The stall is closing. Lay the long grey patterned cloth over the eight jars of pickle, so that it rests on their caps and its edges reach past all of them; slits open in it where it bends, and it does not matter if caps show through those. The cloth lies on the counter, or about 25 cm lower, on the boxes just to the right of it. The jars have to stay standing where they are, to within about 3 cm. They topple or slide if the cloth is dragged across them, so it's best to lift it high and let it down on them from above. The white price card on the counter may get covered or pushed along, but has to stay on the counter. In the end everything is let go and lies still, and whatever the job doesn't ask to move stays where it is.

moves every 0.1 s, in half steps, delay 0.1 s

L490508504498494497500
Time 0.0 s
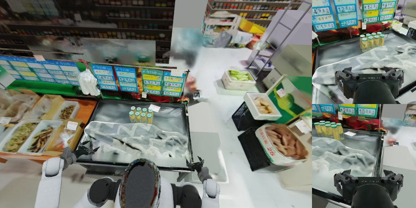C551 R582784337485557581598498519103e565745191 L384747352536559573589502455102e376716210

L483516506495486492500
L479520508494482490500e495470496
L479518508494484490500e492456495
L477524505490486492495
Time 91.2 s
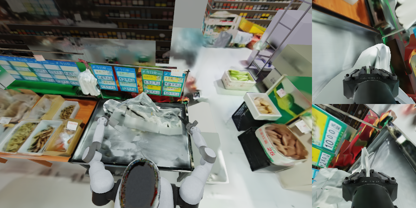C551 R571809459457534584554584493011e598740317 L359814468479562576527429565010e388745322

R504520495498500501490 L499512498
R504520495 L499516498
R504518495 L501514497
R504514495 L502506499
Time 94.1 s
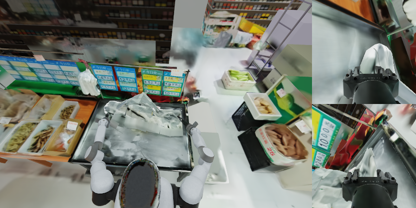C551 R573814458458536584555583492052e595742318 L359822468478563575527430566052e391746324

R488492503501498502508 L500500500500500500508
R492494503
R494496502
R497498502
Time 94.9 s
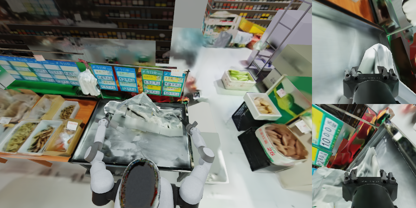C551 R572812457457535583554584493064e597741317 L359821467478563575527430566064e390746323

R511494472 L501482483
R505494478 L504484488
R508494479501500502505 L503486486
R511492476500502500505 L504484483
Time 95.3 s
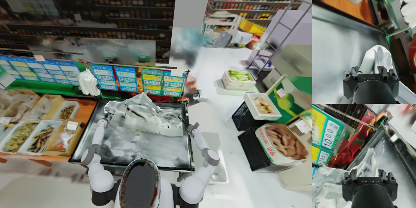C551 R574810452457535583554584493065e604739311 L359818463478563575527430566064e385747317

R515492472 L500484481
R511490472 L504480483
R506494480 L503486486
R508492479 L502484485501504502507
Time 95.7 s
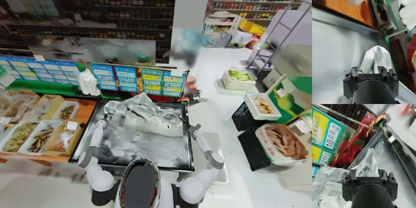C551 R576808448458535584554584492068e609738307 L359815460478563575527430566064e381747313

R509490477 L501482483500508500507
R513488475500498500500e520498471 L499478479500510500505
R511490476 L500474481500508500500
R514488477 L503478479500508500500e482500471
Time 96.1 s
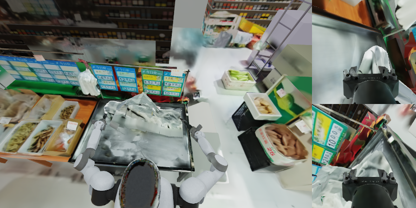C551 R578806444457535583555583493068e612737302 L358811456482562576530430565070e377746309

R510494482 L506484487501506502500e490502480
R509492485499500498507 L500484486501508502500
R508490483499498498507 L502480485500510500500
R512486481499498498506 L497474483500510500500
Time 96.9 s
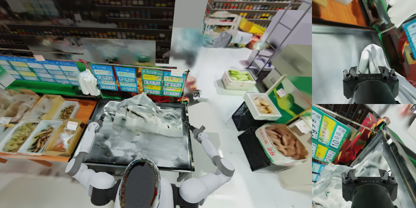C551 R582801437456536582556583494075e618733295 L359803450491562578539430560070e369742300

R510490482 L500478486503510501508
R507488481499498498500 L503478482500512500508
R509488480 L500476481500512500506
R510486482 L499474484501512502500
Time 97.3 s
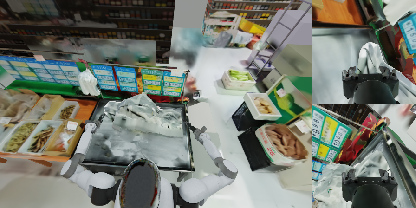C551 R583798434455536582556583494075e621730292 L359799447498561579543430556077e365738296

R510486482499498498500 L501478483501512502500
R510486482 L501476483500512500500e487486482
R509486485e508498479 L499480484500510500500e490490485
R509486485501500497508e508498479 L499480484501508502500
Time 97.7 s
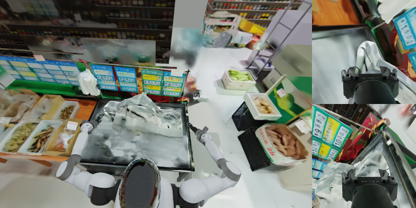C551 R585795430455537581557582495075e623728289 L359794443504561579548429552078e362734293

R510488482501498497508 L500478481501510502500
R512488481499498498506 L503476482500512500500
R510486482 L498476482500512500500
R510484482 L500476481500512500500
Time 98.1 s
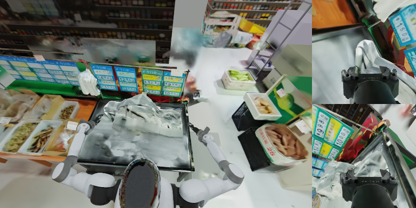C551 R587793427454538581558581495082e625726285 L359789440509561579552430548078e359730290

R509486480499498498500 L498476482500512500500
R508490483 L500480486503510501500
R508488483 L498482485501508502508e485462491
R508486483 L502482480498510501508e483456492
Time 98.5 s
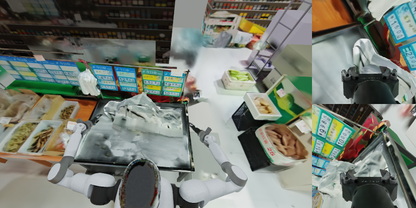C551 R589790424454538580559581496082e627724282 L358785437515560578556429544079e357725288

R512486481501498497500 L501474483500512500505
R511488479 L501474483502512499500
R510486482 L497480481501512502500
R507486481 L494480480499510503500
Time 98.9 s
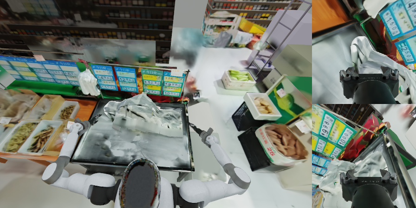C551 R591787421454538580560580496082e629721279 L359780433522560577559429538085e354718286

R507488484500498500500 L495482484500508500500
R508488483499498498508 L498480485500510500500e491466496
R510488482499498498508 L498482482500510500500e492462498
R510484482499498498506 L494476483501510502500
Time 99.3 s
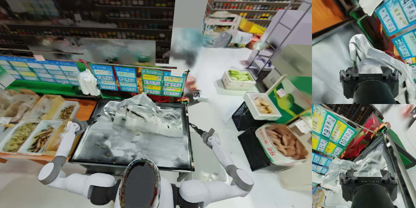C551 R592784417453539579560580497086e630718276 L359776430527560575562429534085e353713285

R510482482 L498478482500510500500
R511480484 L495476482500512500500
R510482482502498499500 L494476483501512502500
R508486486 L492480484499508503500
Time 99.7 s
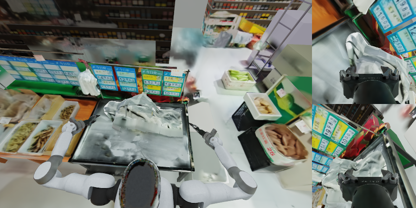C551 R594781414452539579561579497089e631715272 L359771426533559574565429528085e351706284

R505494492 L497492492
L503498498
hold
hold
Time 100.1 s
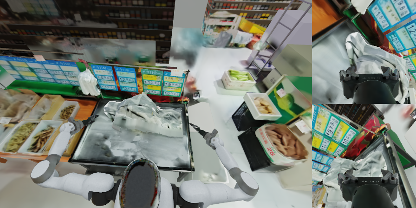C551 R595780412452539579561579498089e632714271 L359770425534560573566430527085e351701284

L497496499
L497496499
hold
hold
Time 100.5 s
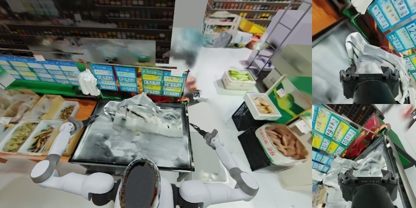C551 R595780412452539579561579498089e632714271 L358769425534560573566430527085e351701284

hold
Le500508496
Le500508496
Le500508496
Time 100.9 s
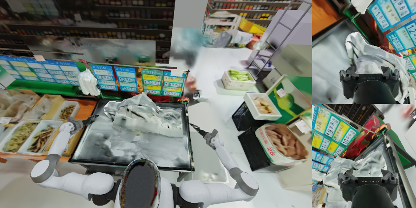C551 R595780412452539579561579498089e632714271 L358769425534560573566430527085e351700284

Le500508496
Le500510496
Le500510496
Le500510496
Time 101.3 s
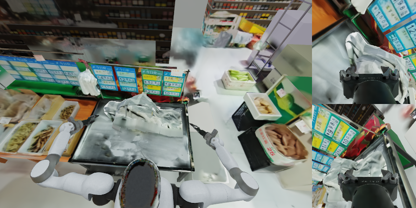C551 R595780412452539579561579498089e632714271 L358769425534560573566430527085e351700284

Le500510496
Le500510496
Le500510496
Le500510496
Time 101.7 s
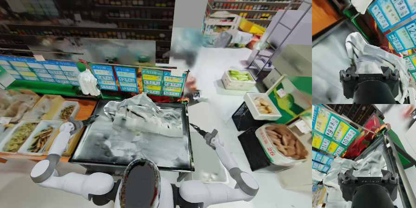C551 R595780412452539579561579498089e632714271 L358769425534560573566430527085e351700284

Le500510496
Le500510496
Le500510496
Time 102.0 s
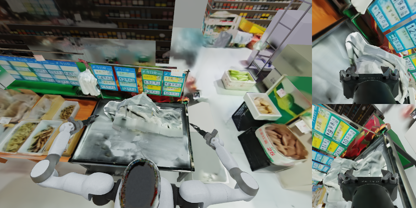C551 R595780412452539579561579498089e632714271 L358769425534560573566430527085e351700284

done
